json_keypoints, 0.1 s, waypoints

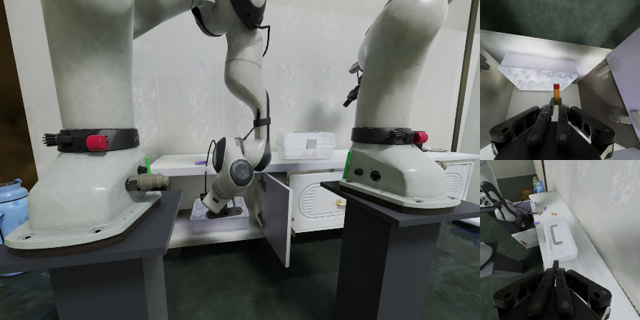R 427 -552 588, 19 59 -79, 95 -31 0, 0. L 363 89 183, 82 20 -54, -21 98 4, 13. Camera -405 121 498, 96 -19 -19, -19 -98 0
{"right": {"points": [404.2, -622.3, 682.4, 417.9, -548.7, 588.1, 437.0, -554.9, 588.1]}, "left": {"points": [264.8, 65.1, 247.7, 359.3, 105.4, 183.6, 366.4, 73.0, 182.2]}}

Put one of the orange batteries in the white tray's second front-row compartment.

{"right": {"points": [404.2, -621.1, 682.7, 417.3, -548.0, 587.9, 436.3, -554.1, 587.9]}, "left": {"points": [354.0, 103.9, 181.0, 458.8, 121.4, 124.2, 458.8, 101.6, 121.6]}}
